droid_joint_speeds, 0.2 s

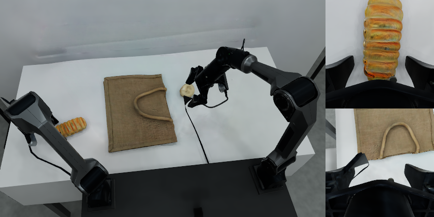R joints 21 98 -73 28 57 108, 294 -59 235, 5 48 -88, 100 -8 2, 99. L joints 43 130 -76 -24 49 -55, 305 496 25, 13 -32 -94, -90 -43 2, 95. Camera -314 111 1070, 55 -6 -83, -10 -99 0

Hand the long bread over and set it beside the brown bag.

[0.00, 0.00, 0.00, 0.00, 0.00, 0.00, 0.00, 0.01, -0.12, -0.02, 0.03, 0.17, -0.06, 0.00]
